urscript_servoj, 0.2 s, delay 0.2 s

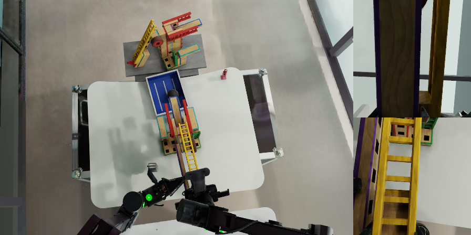R joints 67 82 71 -63 30 61, 188 -54 230, 53 3 -85, 8 -100 2, 31. L joints -40 99 16 82 30 -91, 220 -8 195, 33 -94 -1, 4 0 100, 31. Camera 150 25 1200, 29 -4 -96, -13 -99 0
servoj([1.1687, 1.4397, 1.2352, -1.0927, 0.5221, 1.0575]) # right
rq_move(170) # right
servoj([-0.7030, 1.7285, 0.2832, 1.4369, 0.5238, -1.5825]) # left
rq_move(170) # left

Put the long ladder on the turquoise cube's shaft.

servoj([1.1524, 1.4016, 1.2117, -1.0816, 0.4945, 1.0412]) # right
rq_move(213) # right
servoj([-0.6999, 1.7280, 0.2823, 1.4392, 0.5279, -1.5842]) # left
rq_move(213) # left
